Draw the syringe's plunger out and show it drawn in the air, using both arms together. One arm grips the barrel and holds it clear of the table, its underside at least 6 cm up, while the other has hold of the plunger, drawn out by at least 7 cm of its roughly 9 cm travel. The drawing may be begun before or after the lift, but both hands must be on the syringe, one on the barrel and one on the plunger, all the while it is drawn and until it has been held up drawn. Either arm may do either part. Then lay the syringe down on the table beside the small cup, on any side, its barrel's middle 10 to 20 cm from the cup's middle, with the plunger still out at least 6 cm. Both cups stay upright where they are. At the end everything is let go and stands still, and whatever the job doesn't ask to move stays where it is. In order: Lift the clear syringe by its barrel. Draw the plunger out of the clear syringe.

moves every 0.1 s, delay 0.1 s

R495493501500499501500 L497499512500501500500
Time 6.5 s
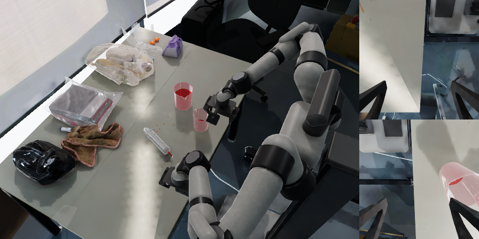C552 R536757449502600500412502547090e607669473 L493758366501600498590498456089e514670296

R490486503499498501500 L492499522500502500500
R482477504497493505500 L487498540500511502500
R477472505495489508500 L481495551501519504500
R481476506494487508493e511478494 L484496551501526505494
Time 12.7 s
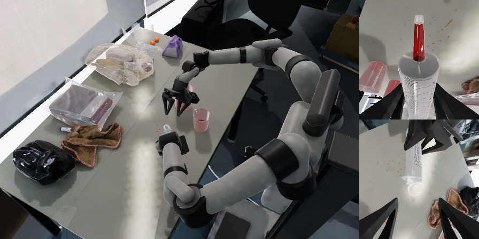C552 R485738438473574439423445467058e584688473 L487759411498590544404511474037e502673320

R499507496 L499498490
R501505498 L501500495
R501503499 L502500499
R501503499 L502500500
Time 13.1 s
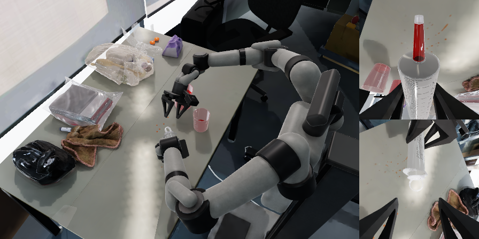C552 R484739437472574439423444468058e583690472 L487758408499589545403510477037e504671316

R500503498
R500503499
R501502499
hold
hold
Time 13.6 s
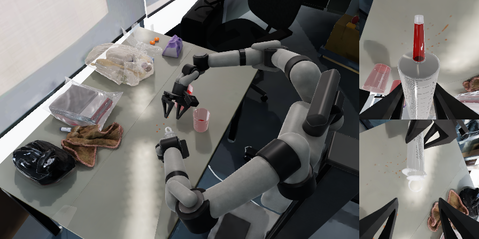C552 R484739437472574438423444468058e584690472 L487758408499589545403510478037e504671316

hold
hold
R498507498
R497513495500500499500
R494521487500499497500
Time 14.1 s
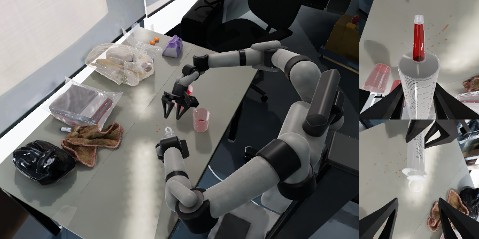C552 R484741437472574439423444468058e583691472 L487758408499589545403510478037e504671316

R492526481500499497500
R492522481
R495517485
R495509493
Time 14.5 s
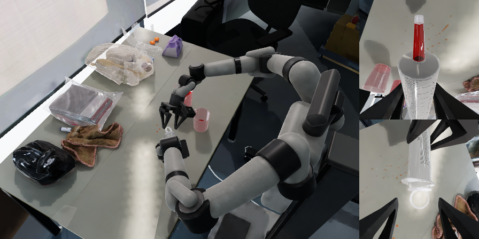C552 R482750431474575439422447467058e579696470 L487758408499589545403510478037e504671316

R497505495
R498502497499500500460
R499500498499500500460
R499500499499500500460
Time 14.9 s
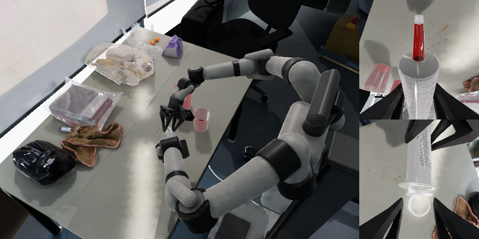C552 R481752429474575439422447468036e578697469 L487758408499589545403510478037e504671316

R500499499500500500472
R500499499500500500473
R500500500500500500473
R498499505
R497498509
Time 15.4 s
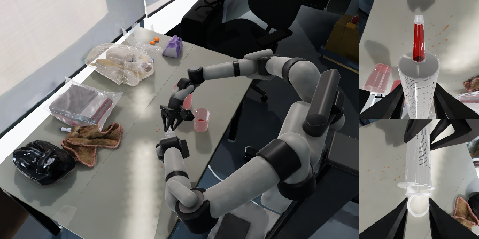C552 R481752429474575439422446468029e578697469 L487758408499589545403510478037e504671316

R496497517
R495494524
R494494528
R494494528
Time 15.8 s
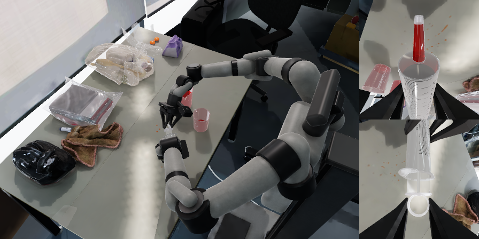C552 R479751434474574437422446468029e576698468 L487758407499589545403510478037e504671316

R494494527
R494495526
R495495522
R496496518
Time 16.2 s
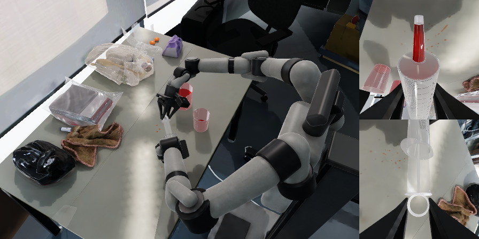C552 R477749444474574437422446468029e572697467 L487758407499589545403510478037e504671316

R498497513
R499498510
R499498506
R500499504
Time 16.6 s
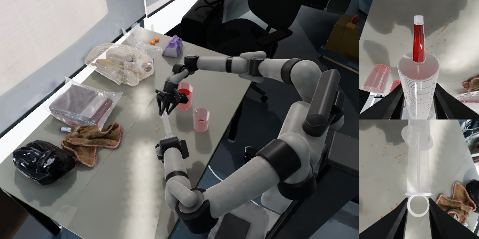C552 R476748448474574438422446468029e569697466 L487758407499589545403510478037e504671316

R500499503
R501499504
R500499504
R500499503
R500499502
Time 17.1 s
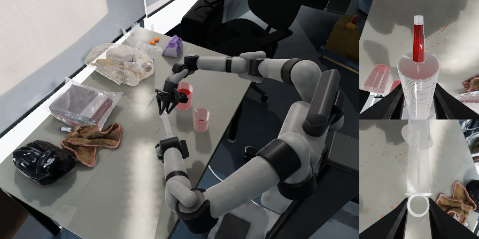C552 R476748448474574438422446468029e569697466 L487758407499589545403510478037e504671316

hold
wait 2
R500500501500500499528
R500500501500500499528
R500500501500500500525
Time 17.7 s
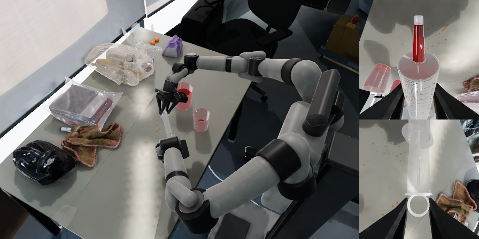C552 R476748449475575439422447468039e569697466 L487758408499589545403510478037e504671316

R500499498499500501506 L498500498
R500499498 L498500499
hold
hold
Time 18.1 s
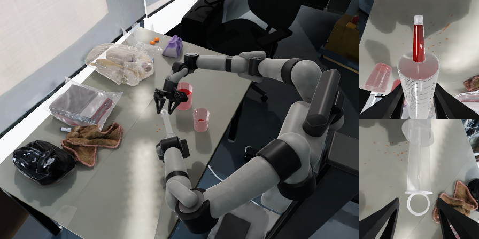C552 R476748449475575439421447467054e569696466 L488757408499589545403510478037e504671316

R503492506
R505484512
R510476522 L501502508
R512468526 L502503517500499500490
R510471525 L506509535499493499490
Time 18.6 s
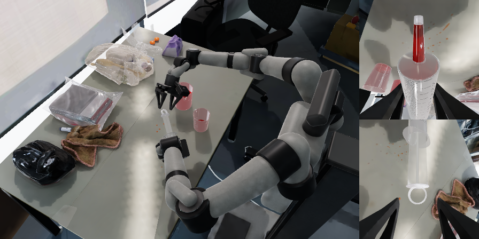C552 R478742454475574438421447469054e570694467 L487758409499589545403510478037e503672318

R508479519 L506513548498488499490
R506488510 L509519549496481497490
R504492507 L510523543494475495490
R502495504 L507525532494473495490
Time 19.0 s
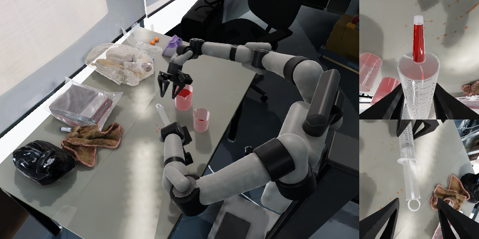C552 R480734460474574438421447469054e572689469 L488763425492591540410511457037e500679330

R501497503e497490499 L506526527495472496490
R501499500e497490499 L504535519495475496490
R500497499 L504544515495478496490
R499497498 L503540508497488497490
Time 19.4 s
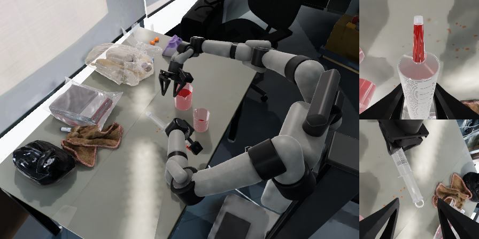C552 R481734462475575439421448469054e571687468 L489775434484595528432511427037e500690341

R499498498 L505530504499496498490
R500500499 L501518502
L501511502
L502506502
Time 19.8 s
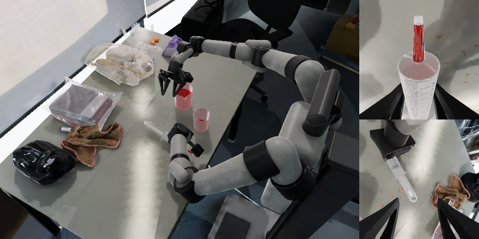C552 R481733462475575439421447468054e571687468 L490786435484596525438510422037e501697345

L502503502
L501501502
hold
hold
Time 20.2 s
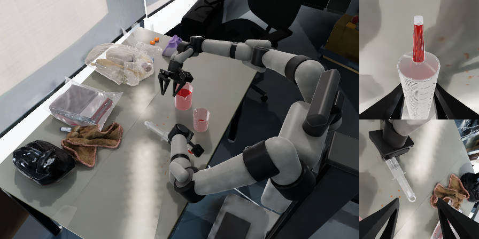C552 R481733462474575439421447468054e571687468 L490786436484596525438510422037e502698345

hold
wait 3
L500500500500500500521
L500500499500500500521
L500500499500500500520
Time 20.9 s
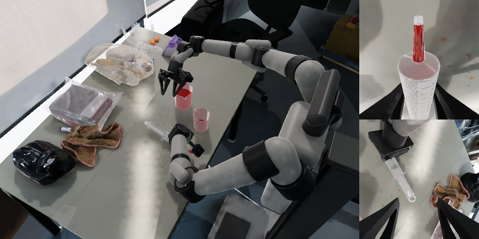C552 R481733462474575439421447468055e571687468 L490787436484595525438510422045e502698346

hold
hold
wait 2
L501491498
L503482495
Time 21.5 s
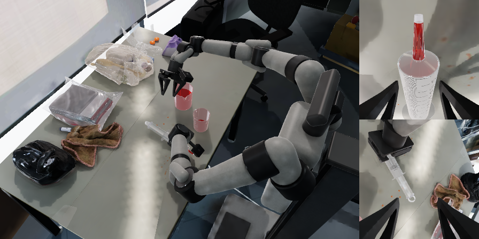C552 R481733462474575439421447468055e571687468 L490786436484595526438511422056e502697345

L505468490
L503459485
L502462485
L500470487
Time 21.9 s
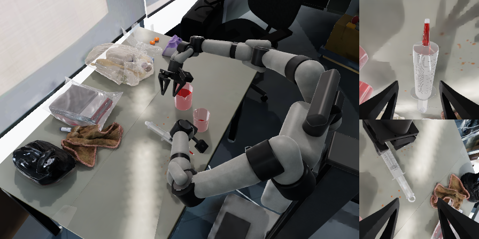C552 R481733462474575439421447468055e571687468 L494773434486595527438513423056e500691340

L500481489
L501488492
L499494494
L499499496
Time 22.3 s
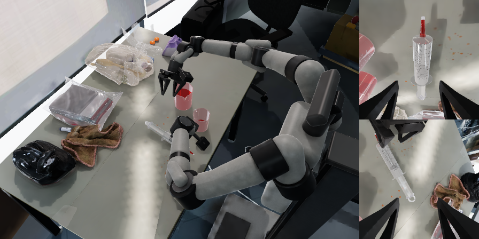C552 R481733462474575439421447468055e571687468 L494766432485595527438512423056e499685336

L499501496
L500501497
L500501497
L500501497
L500501498
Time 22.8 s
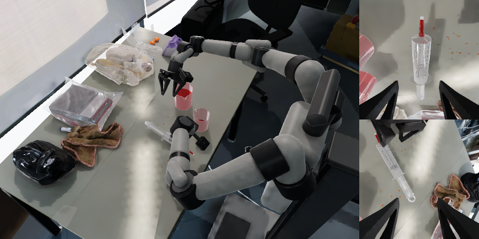C552 R481733462474575439421447468055e571687468 L494765431485595527438512422056e499685336

hold
hold
hold
hold
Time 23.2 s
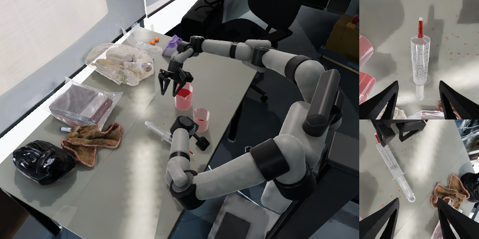C552 R481733462474575439421447468055e571687468 L494766431485595526438511422056e499685336

hold
hold
hold
hold
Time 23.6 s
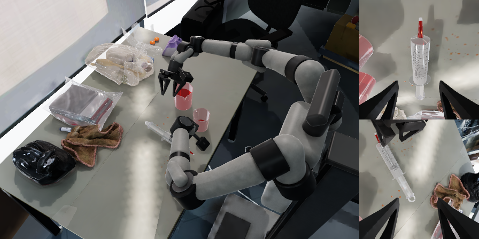C552 R481733462474575439421447468055e571687468 L494766431485595526438511422056e499685336

hold
hold
hold
hold
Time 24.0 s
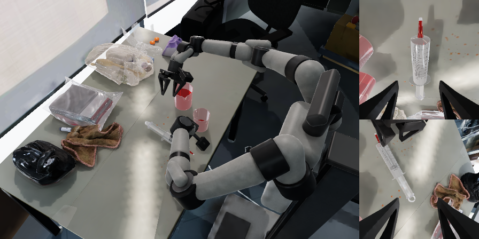C552 R481733462474575439421447468055e571687468 L494766431485595526438511422056e499685336

done
